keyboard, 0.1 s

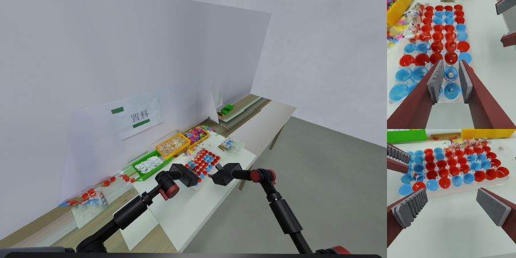R 124 687 469, -45 71 54, 78 1 63, 70. L 5 695 467, 47 70 53, 75 0 -66, 20. Base. Camera 775, 0 61 79, 100 0 0

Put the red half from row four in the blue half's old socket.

L> a10 r8 s10 z41
